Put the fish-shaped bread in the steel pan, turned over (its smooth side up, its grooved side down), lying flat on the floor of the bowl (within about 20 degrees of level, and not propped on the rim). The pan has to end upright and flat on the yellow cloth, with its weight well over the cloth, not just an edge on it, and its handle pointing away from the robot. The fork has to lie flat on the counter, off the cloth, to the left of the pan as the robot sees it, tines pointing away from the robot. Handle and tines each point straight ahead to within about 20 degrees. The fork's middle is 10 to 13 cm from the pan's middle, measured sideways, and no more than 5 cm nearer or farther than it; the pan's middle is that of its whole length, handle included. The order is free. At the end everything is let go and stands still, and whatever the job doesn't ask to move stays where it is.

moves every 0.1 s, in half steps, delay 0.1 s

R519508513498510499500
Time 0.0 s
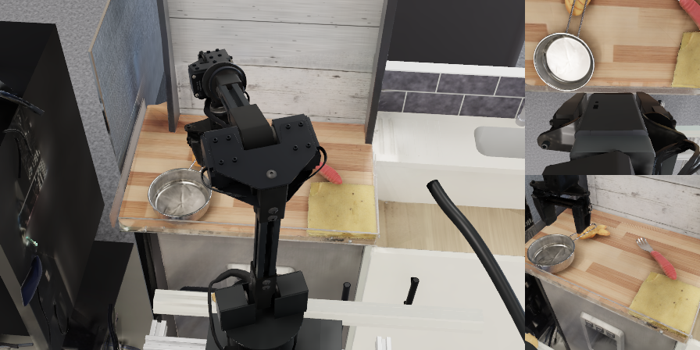C549 R488683411505600495400505504056

R539520518490518497500
R565530536486530498500
R581538546484536498500
R595548556489514503500
R602554562494492507500
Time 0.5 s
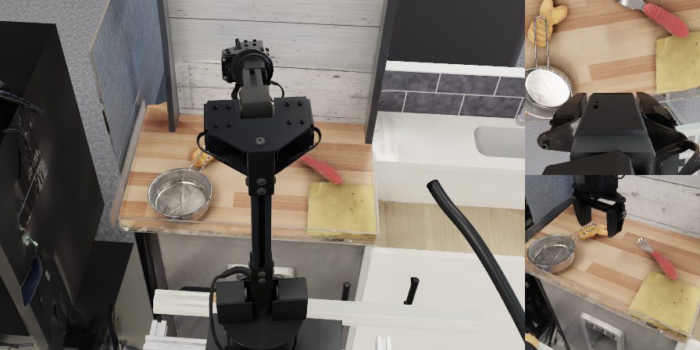C549 R501687420504599489403506522056

R591556553499458510493
R577556545505428512493
R552548528506420508491
R535540517507420506494
R517534507503428503492
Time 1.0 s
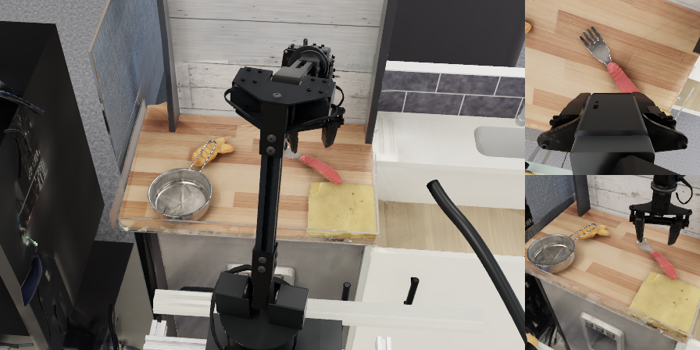C549 R520698433502600497405501470046

R510530503504436501495
R502528499501446502500
R499526496498456501500
R498528491496468501500
R497530489493480502500
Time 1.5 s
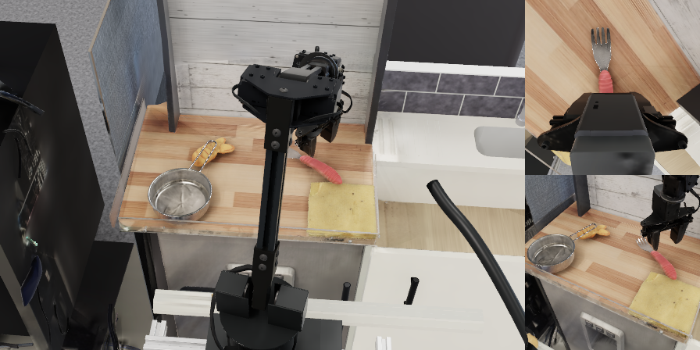C549 R523702436502600505431505428041

R494522490493488502500
R494514490493494502500
R494512490495496503500
R494510490495496503500
R496510491495496503500
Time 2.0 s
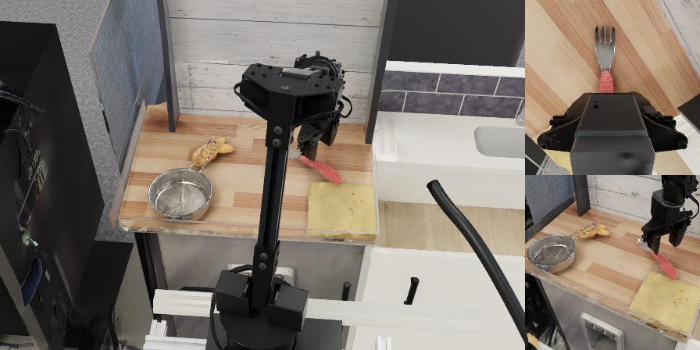C549 R523704436502600505435505424041

R494510490493496502500
R496508493
R497506497
R499502498
hold
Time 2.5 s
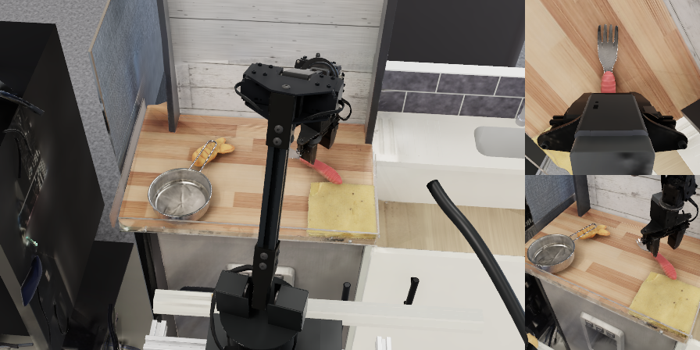C549 R523705436501600503436503424041

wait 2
R500522500
R498544499
R499546498
R501536498
R502518501502500501460
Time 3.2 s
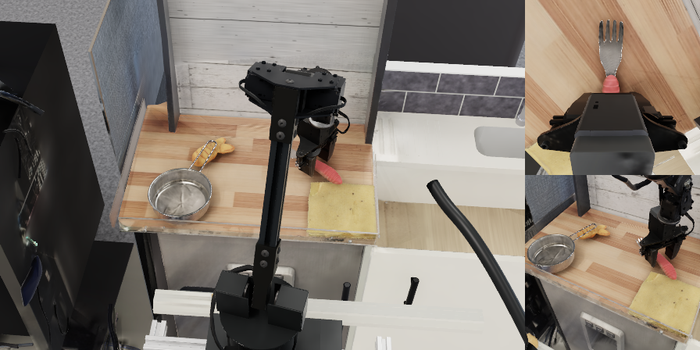C549 R523713435501600502436502423041

R500506500500500500460
R502498501501502498474
R501500502502502499479
R501498502502500499480
R501498502500500500480
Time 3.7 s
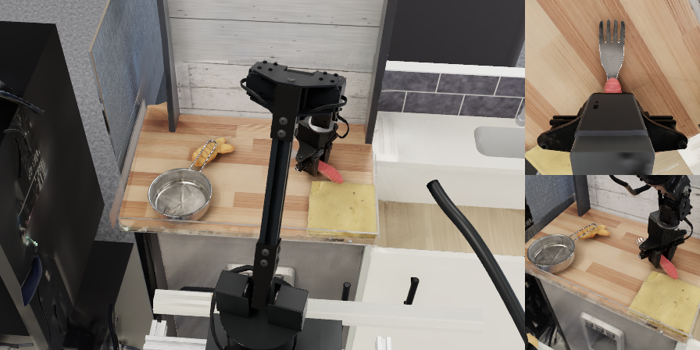C549 R523714435500600502436501423020

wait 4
R496478499505498497490
R493458496511498497490
R476448488513518497490
R462450480513538499490
R449466472510558503490
R446478469509572504490
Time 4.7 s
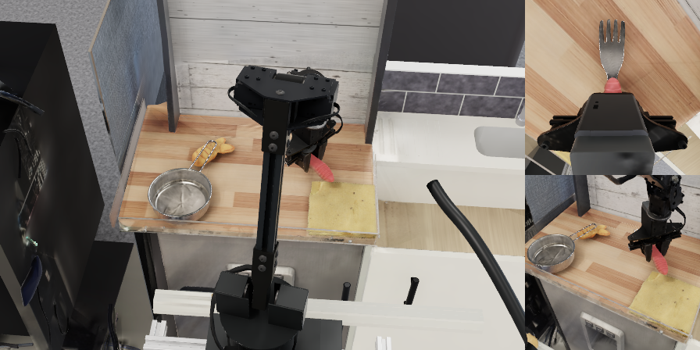C549 R518706431501600507420505440020

R449490468507570506490
R452496471505566505490
R459504475503558505490
R464508480501548504490
R474522483493528502490
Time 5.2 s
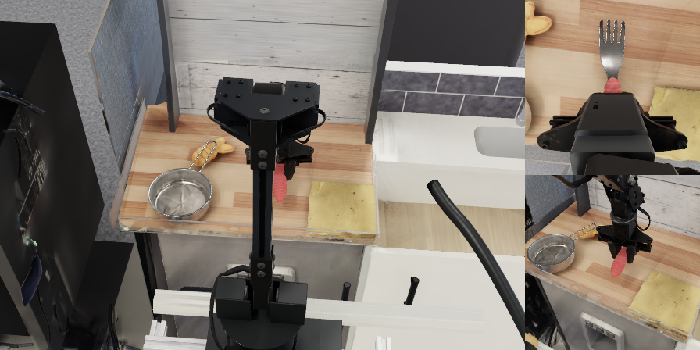C549 R507706424501600509400500501020

R479530486490508499490
R488532491488502499490
R493530494488498499490
R498516499
R501506498
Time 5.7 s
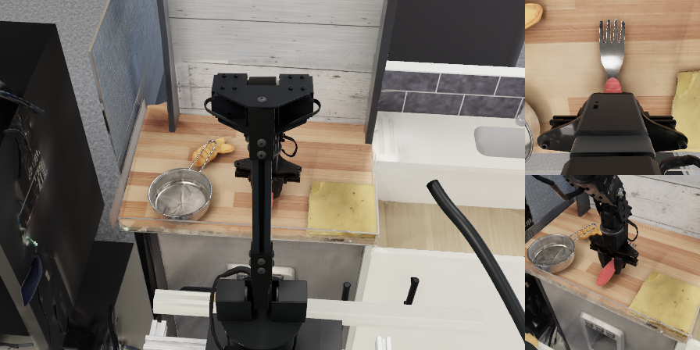C549 R503713421500600501401500510020

hold
hold
R499498502502500501516
R499500502500500500516
R499500502500500500513
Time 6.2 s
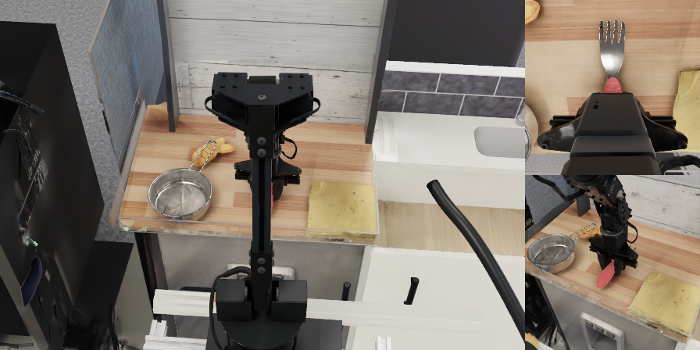C549 R503713421500600500401500510028

hold
hold
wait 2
R498478501508500500500
R496460501515498500500
R476442512522496502500
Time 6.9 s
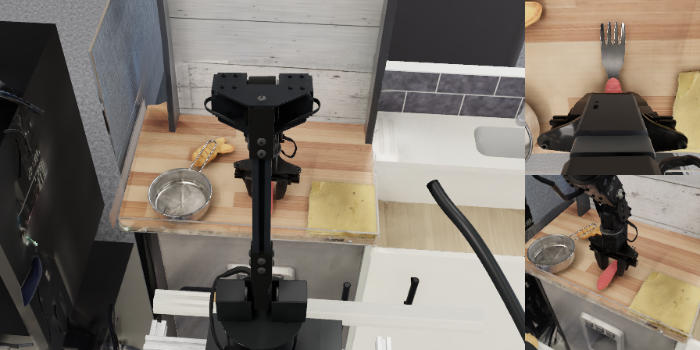C549 R503711422500600503400500510035

R454434517522494502500
R427448524512504503500
R411462532502512507500
R411482530495516505507
R421498527489524503507
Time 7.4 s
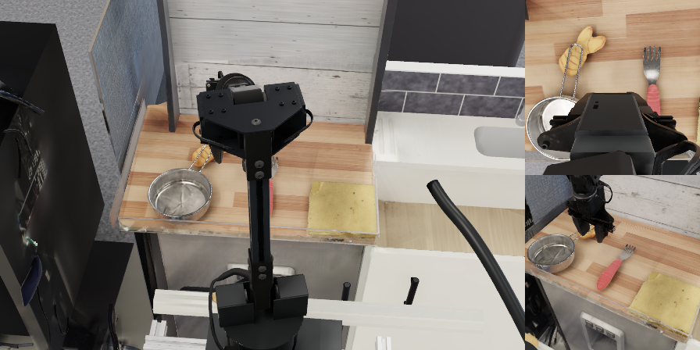C549 R488699428497599514401495516036

R442512518484526500505
R457514513484526498500
R478518505486518496500
R491518502491512496500
R500512500495506497500
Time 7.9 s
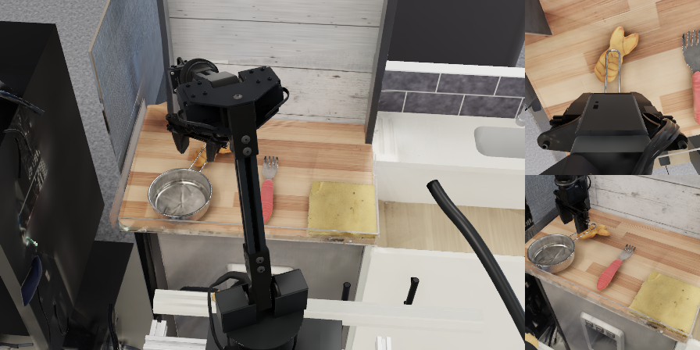C549 R476702432499600503407497538042

R501504498
hold
hold
hold
hold
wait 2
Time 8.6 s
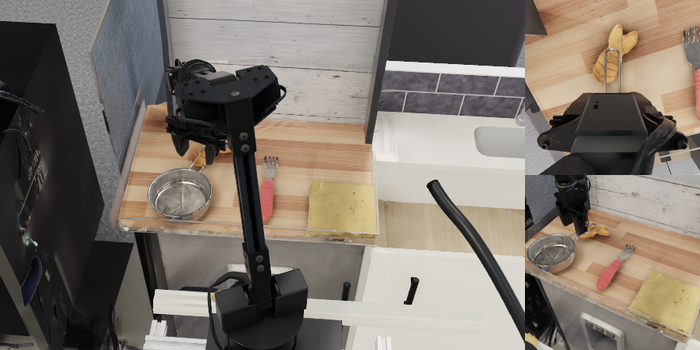C549 R476703432500600502408499539042

R502524499
R501546498
R501548496
R502540494
R501522496498502499460
R501510496498500499460
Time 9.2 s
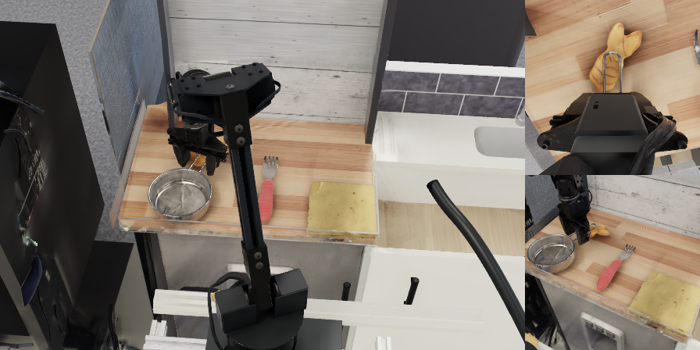C549 R476710432500600501408500539035

R499504498500500500472
R499504498500500500480
R501504498500500500480
R501504496500500500480
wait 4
R502480501505500503490
R504458501511502505490
R532436502515502504490
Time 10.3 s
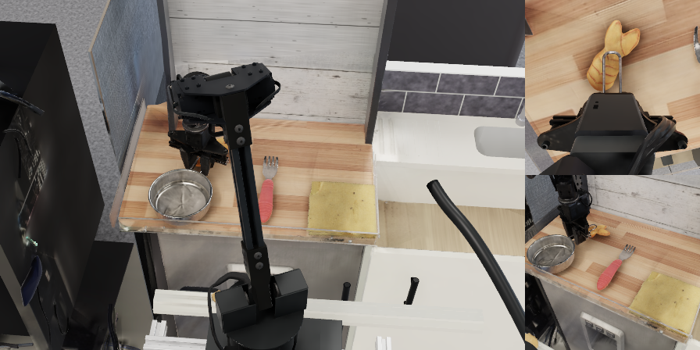C549 R476710432500600502408499540020

R558416507521502506490
R593426508520494501490
R622442507515488498490
R634464502508490494490
R636476503504492493490
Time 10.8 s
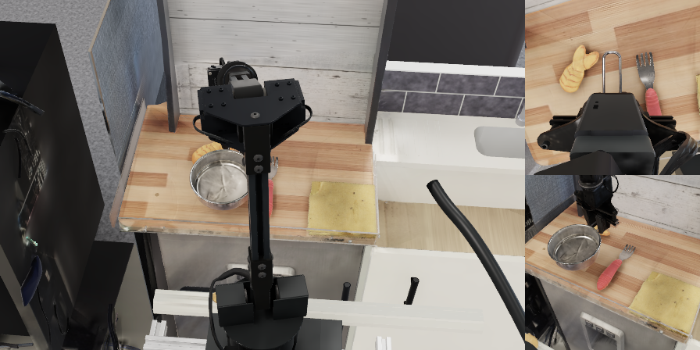C549 R495697432500599514404496529020

R634492500500488492490
R632502500498486493490
R615520497492484498490
R599534499488484499490
R566544501487492503490
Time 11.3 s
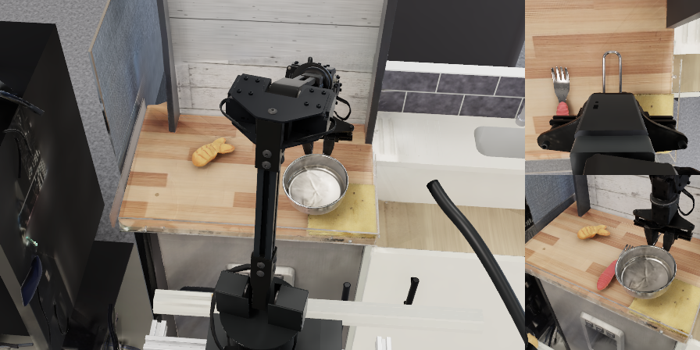C549 R525699430505599511401504510020

R543550501486502507490
R522540502490502506490
R510528503493502504490
R505510503
R505500505
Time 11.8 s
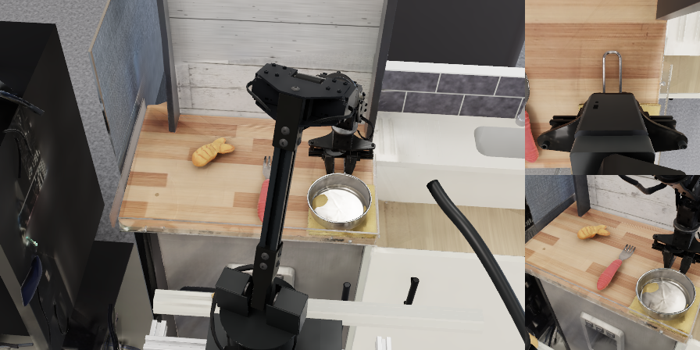C549 R532709430502600500400502508020

R503500503
R503498505
R505498503
R503500503
hold
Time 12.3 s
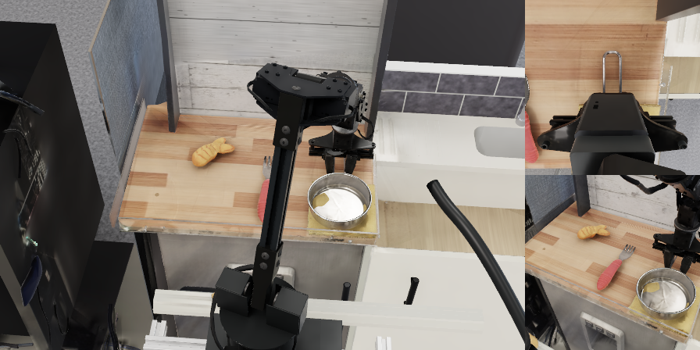C549 R532709430502600500400502508020

hold
hold
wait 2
R500500500500500500516
R502498501500500500516
R502500499500500500513
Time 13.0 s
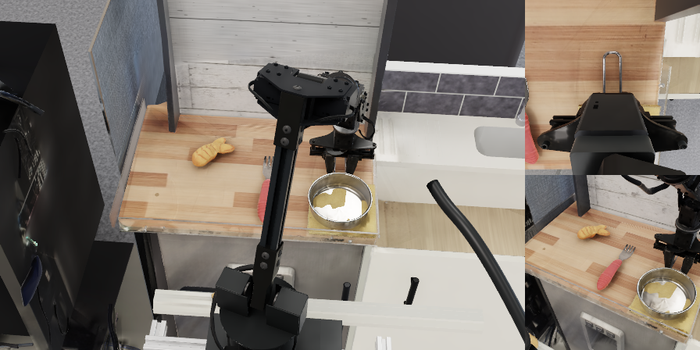C549 R532710430501600500400501509028

hold
R499496502
R499496502
hold
R493476502507498498500
R486456505512494495500
R467452508507468489500
